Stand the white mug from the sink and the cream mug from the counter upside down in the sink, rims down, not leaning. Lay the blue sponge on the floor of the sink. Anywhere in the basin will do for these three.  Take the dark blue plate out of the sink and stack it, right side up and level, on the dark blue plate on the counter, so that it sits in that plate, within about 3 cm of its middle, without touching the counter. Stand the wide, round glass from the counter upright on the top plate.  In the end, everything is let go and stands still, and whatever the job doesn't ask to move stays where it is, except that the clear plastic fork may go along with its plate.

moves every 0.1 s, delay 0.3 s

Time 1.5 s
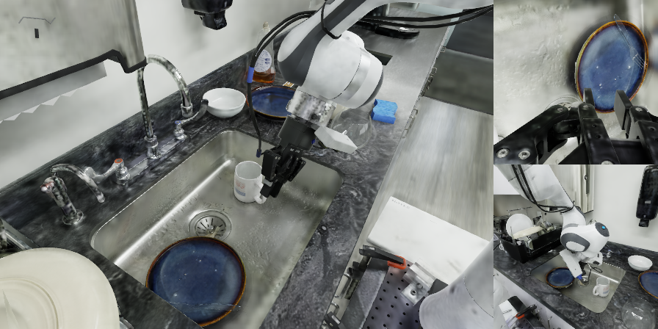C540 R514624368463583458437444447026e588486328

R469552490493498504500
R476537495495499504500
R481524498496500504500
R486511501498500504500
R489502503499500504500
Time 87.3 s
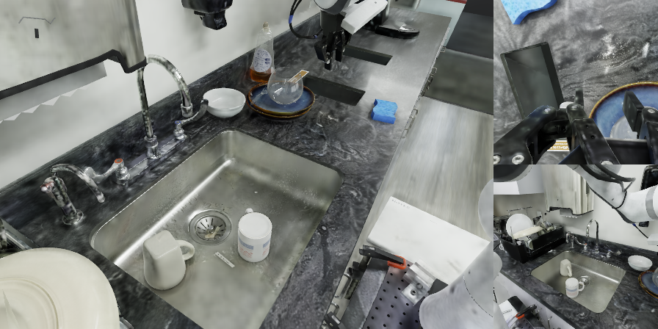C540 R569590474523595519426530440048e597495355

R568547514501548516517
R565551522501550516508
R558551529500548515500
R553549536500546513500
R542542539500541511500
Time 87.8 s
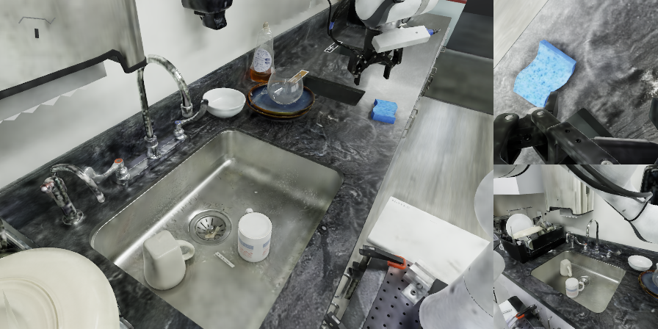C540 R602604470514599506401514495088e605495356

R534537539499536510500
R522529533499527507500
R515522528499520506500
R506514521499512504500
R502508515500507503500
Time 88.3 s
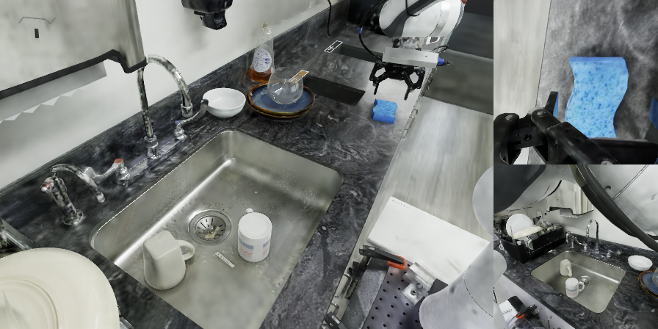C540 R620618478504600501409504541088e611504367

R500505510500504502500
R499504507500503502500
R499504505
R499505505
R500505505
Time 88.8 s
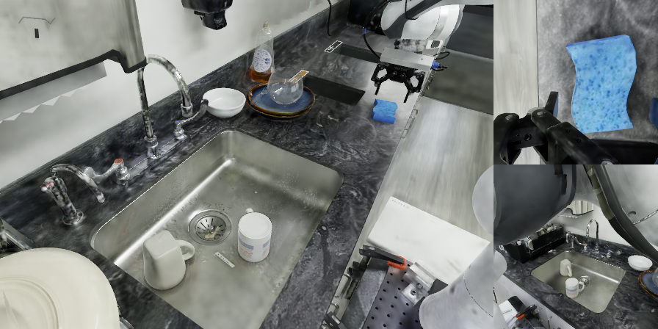C540 R622621483502600499415502552088e613510372

R501504503
R501502502
hold
hold
hold
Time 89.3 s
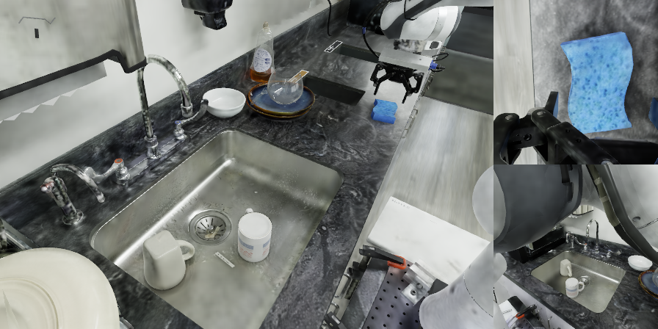C540 R622622484500600499415501553088e613511373

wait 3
R500504499
R500508498
R500518498500501500500
R500527498
R500531499
R500532501
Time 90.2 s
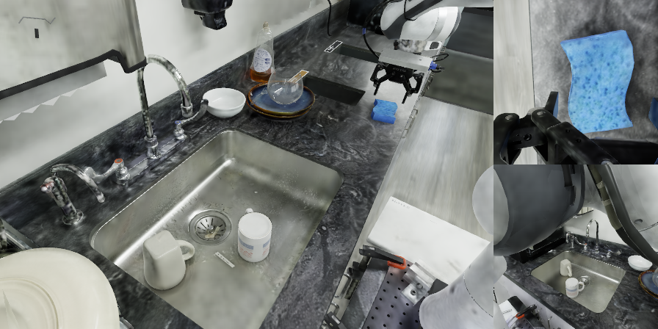C540 R622623484500600499416501554088e614512374

R500526502
R500519502
R500510502
R500505502
R500502502502501499460
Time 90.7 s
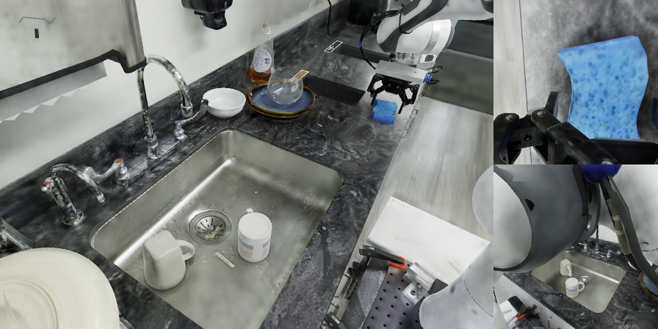C540 R622632484499600497416501554088e614515377

R500501502502501499460
R500501502502501499460
R500501502502501499460
R500502501502500499460
R499502500502500499460
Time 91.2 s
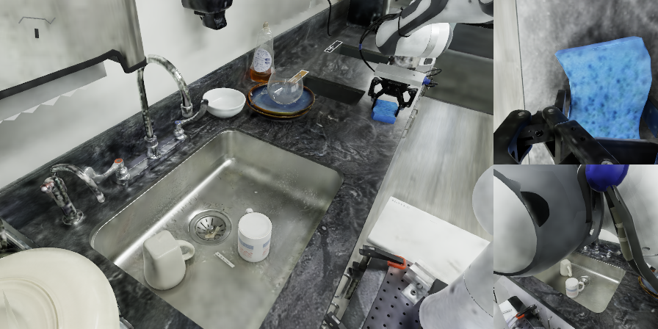C540 R622634484499600498416501555066e614516377

R499502499501500500460
R499501498
R499500497
R499500497
R499500497
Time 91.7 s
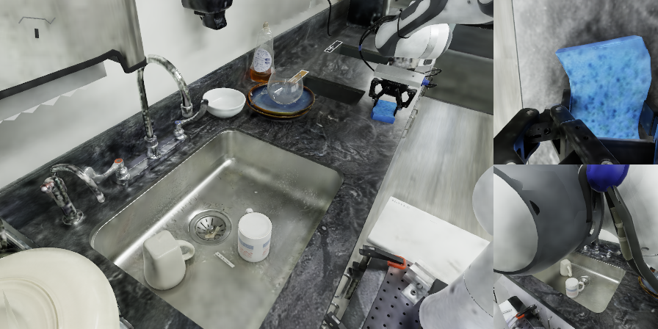C540 R622634485500600500417500555065e614516377

R499494497
R499488497
R499475497
R499463498
R500461497
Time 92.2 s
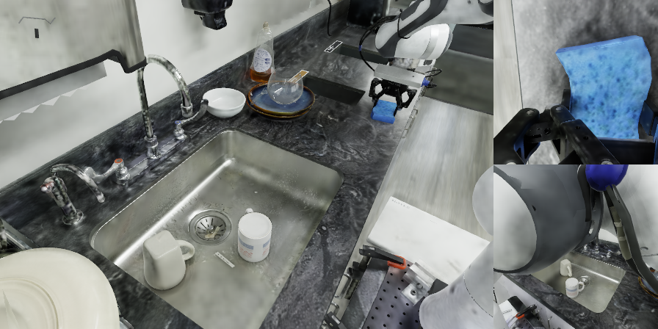C540 R622634485500600500417500555065e614515377

R500463496
R500475495
R501486495
R501493495
R501496496
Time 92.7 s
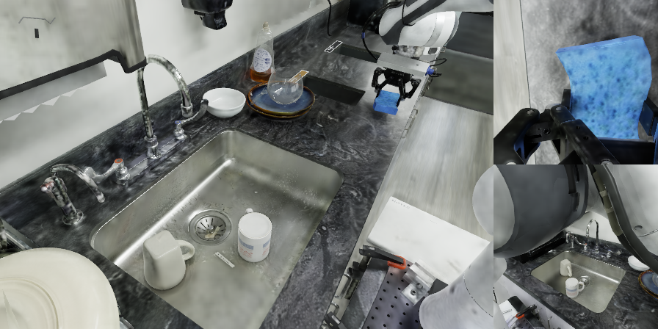C540 R622624485500600501417499556065e613512374

R501495496
R501495497
R501494498
R501495500
R501496501
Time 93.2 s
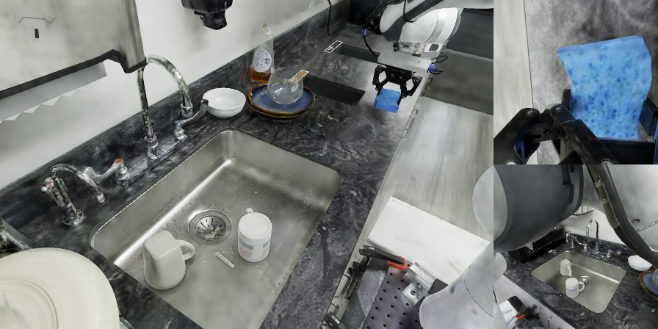C540 R622623484500600501417499556065e613511373

R501498502
R501500502
R501501502
R501501502
R501501502
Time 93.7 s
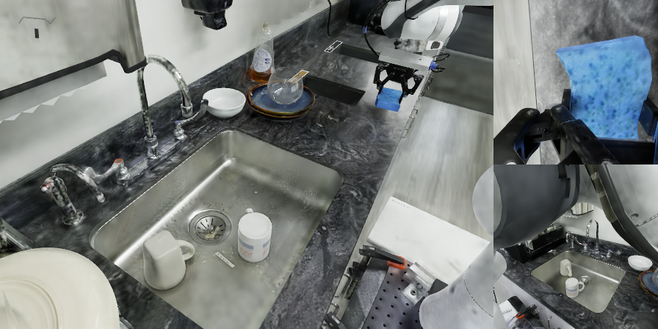C540 R622622483500600499417500556065e613510373

R500502502
R500502502
R500502502
R500502502
R500502502
R493502497500499500490
R486501492500498500490
R468498480500495500490
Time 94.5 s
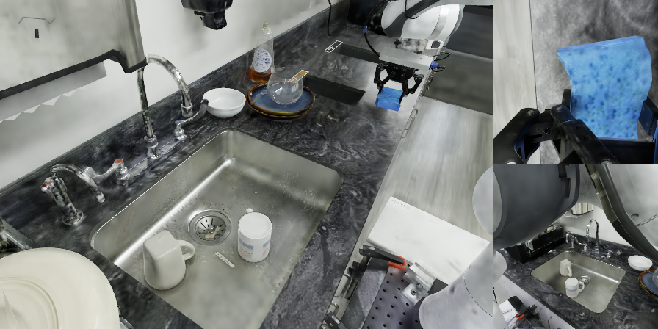C540 R622621484500600499417500555065e613510373

R453497468500492499490
R440494456501490499490
R435490448502489499490
R435487443502488498490
R437487440503488498490
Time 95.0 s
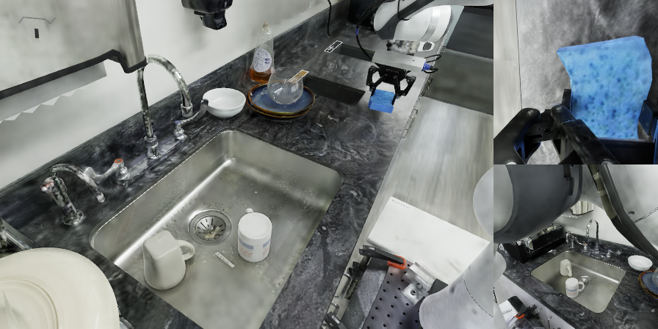C540 R613623481499600498414500551064e610509372

R439488440503487498490
R441490440503485497490
R442493441503482497490
R442494443504479497490
R442496444504476497490
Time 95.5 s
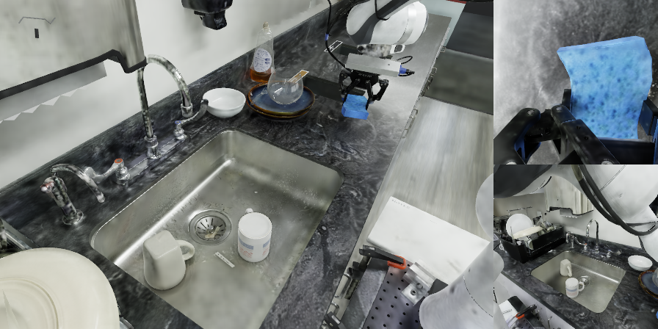C540 R586620465498600497406499535064e603499362

R443497445504473498490
R444497447504471498490
R444498448505469498490
R445499450505468498490
R444500451505467498490
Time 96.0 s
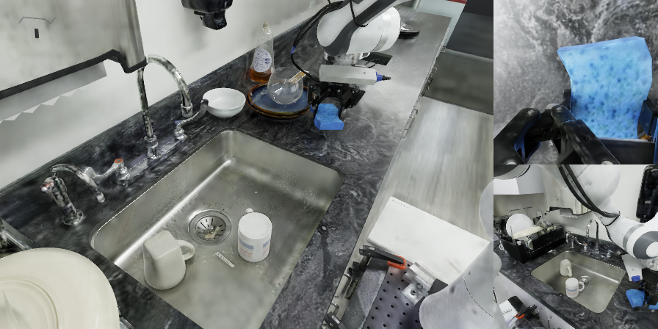C540 R557620445500600497400500503064e596493352

R446505454504469498490
R448509458504471498490
R452518464504475499490
R453527470504478499490
R456540477504483500490
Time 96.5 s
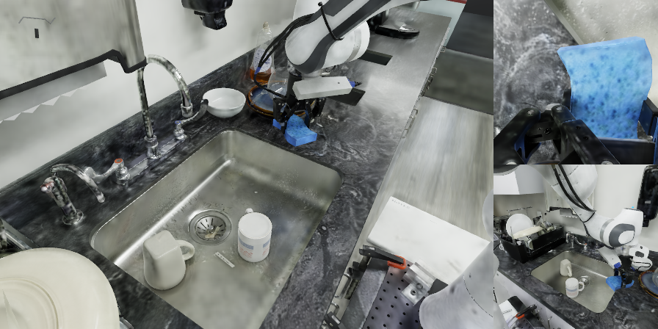C540 R533621427502600498407501464064e590492348

R457550483503486500490
R459561490502492501490
R459568497502497501490
R461572502
R461573504503501501490
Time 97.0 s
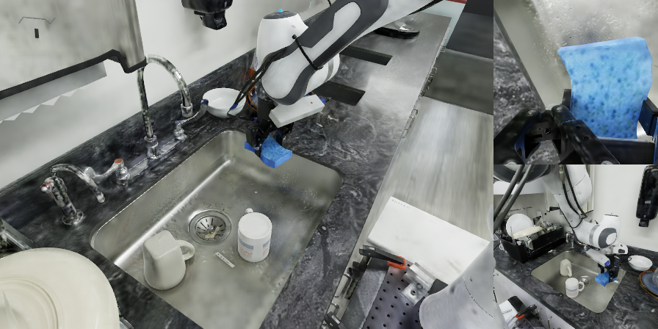C540 R516634417503600500418502443064e582498353

R465567504503502501490
R469559504503502501490
R477544505503502501490
R484532506503502501490
R489519506503501502490
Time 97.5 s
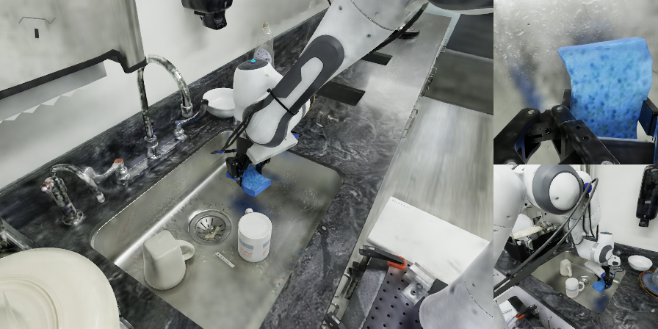C540 R506658416503600500418502442064e572511365

R492511505503501502490
R494505504503501502490
R495502503503501501490
R495503502503501501490e494501497
R495503501503501501490
